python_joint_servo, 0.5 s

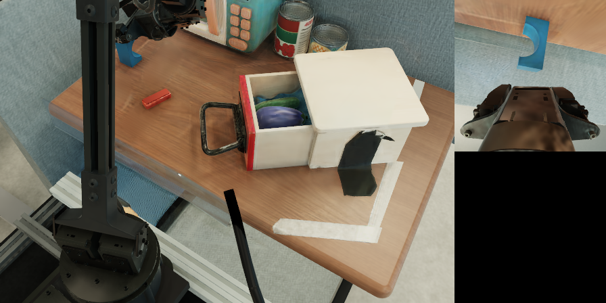R joints 23 29 11 79 61 43, 306 280 91, -12 89 -44, -97 -20 -15, 48. Camera -75 -203 504, 50 35 -79, 58 -82 0
arm.servo_j([0.401, 0.514, 0.198, 1.374, 1.056, 0.745])
arm.gripper.move(0.048)

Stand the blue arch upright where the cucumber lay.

arm.servo_j([0.553, 0.402, 0.021, 0.661, 0.941, 0.884])
arm.gripper.move(0.049)
